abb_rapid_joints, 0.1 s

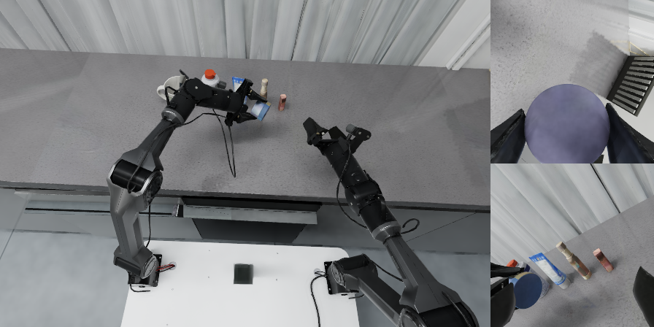R joints 12 57 -38 -10 -7 49, 333 -197 215, 95 29 -14, 16 -81 -57, 91. L joints -22 112 -107 -55 56 -39, 426 -22 175, 26 -81 -53, 41 -40 82, 55. Camera -109 8 795, 48 0 -88, 3 -100 2
T_ROB_R: MoveAbsJ [12.0,56.7,-37.7,-10.0,-7.0,49.5], vmax, fine, tool0;
T_ROB_R: g_MoveTo 90.5;
T_ROB_L: MoveAbsJ [-22.0,111.9,-106.6,-54.6,56.5,-38.8], vmax, fine, tool0;
T_ROB_L: g_MoveTo 54.6;

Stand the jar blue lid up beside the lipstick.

T_ROB_R: MoveAbsJ [12.2,58.7,-36.6,-14.5,-16.6,57.0], vmax, fine, tool0;
T_ROB_R: g_MoveTo 91.3;
T_ROB_L: MoveAbsJ [-22.6,114.8,-111.1,-68.1,59.9,-42.6], vmax, fine, tool0;
T_ROB_L: g_MoveTo 13.6;
